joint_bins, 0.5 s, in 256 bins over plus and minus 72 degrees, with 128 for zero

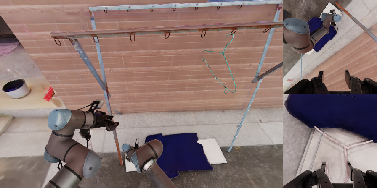R joints 125 15 51 -152 -108 -73, 501 106 53, 11 -29 -95, -94 -34 -1, 49. L joints 62 -127 134 -136 -103 16, 366 195 945, 45 -49 -74, 74 67 0, 52. Camera -44 45 1572, 70 0 -72, -2 -100 -1

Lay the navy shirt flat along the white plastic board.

128 128 128 128 128 128 199 128 128 128 128 128 128 151
